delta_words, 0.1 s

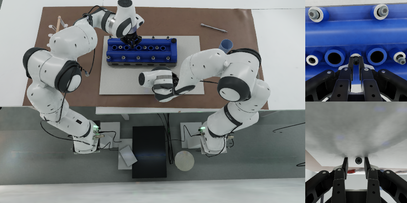R 185 1127 470, 72 67 21, -28 -1 96, 34. L -132 1034 687, 0 100 -3, 100 0 -5, 12. Camera 1149, 0 96 29, 100 0 0

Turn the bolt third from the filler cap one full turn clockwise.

R up 6 away 3 tipright 1 close 1 L right 1 away 2 tipaway 1 cw 27 close 12
